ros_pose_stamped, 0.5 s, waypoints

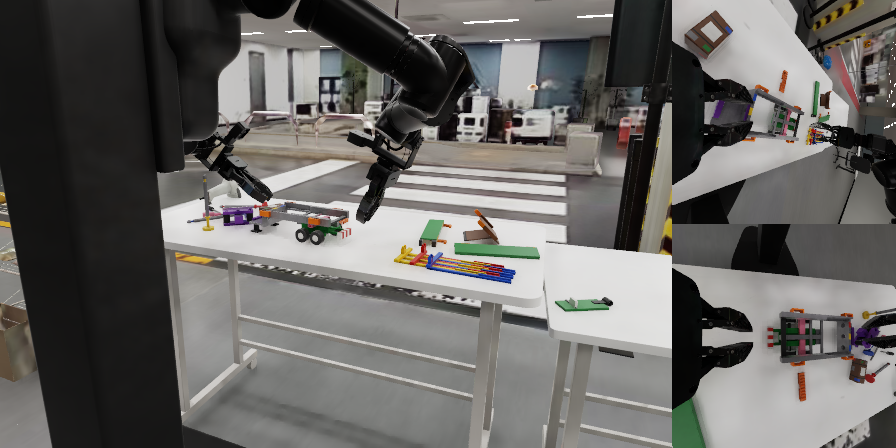R 446 -219 84, 5 41 -91, 99 -13 0, 20. L 481 106 103, 6 -79 -61, -99 -14 7, 32. Camera -728 -628 412, 89 37 -27, 39 -92 0
right_pose: {position: {x: 0.4460, y: -0.2188, z: 0.0840}, orientation: {x: -0.735, y: -0.644, z: -0.158, w: 0.139}}
right_gripper: {position: 0.0197}
left_pose: {position: {x: 0.4806, y: 0.1064, z: 0.1034}, orientation: {x: 0.687, y: -0.578, z: 0.311, w: 0.313}}
left_gripper: {position: 0.0320}

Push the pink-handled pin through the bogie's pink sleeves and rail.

right_pose: {position: {x: 0.4465, y: -0.2187, z: 0.0849}, orientation: {x: -0.736, y: -0.644, z: -0.157, w: 0.139}}
right_gripper: {position: 0.0198}
left_pose: {position: {x: 0.5177, y: 0.2019, z: 0.0993}, orientation: {x: 0.780, y: -0.508, z: 0.284, w: 0.230}}
left_gripper: {position: 0.0329}
